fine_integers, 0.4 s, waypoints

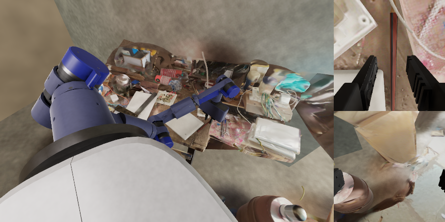R 582 -418 14, 81 2 -59, 3 -100 1, 82. L 499 434 3, 0 0 -100, 21 -98 -1, 26. Base. Head 60 49. Camera 6 70 723, 33 57 -75, 86 -50 0
58218,-41826,1374,-28026,-535,-14174,8200,49927,43437,324,-31202,-3235,65,2616,0,0,0,10482,8489

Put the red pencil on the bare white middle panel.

58242,-41801,1387,-28026,-543,-14169,8200,50186,43290,-1598,-31229,-3225,23,2048,0,0,1,10467,8490
